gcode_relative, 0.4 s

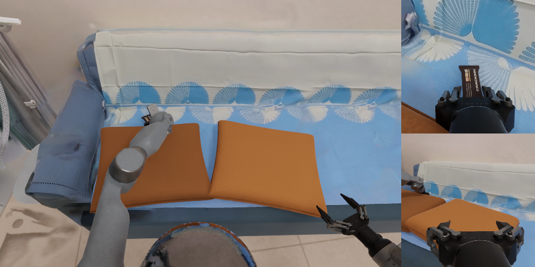R 297 -448 263, 89 37 -28, 40 -92 3, 102. L 838 258 22, 60 34 -73, 50 -87 0, 48. Camera 2 4 1020, 61 -2 -79, -1 -100 2

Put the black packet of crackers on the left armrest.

T2 G91 G1 X-2.1 Y-0.2 Z12.1 A0.0 B0.1 C-0.1 S3.3
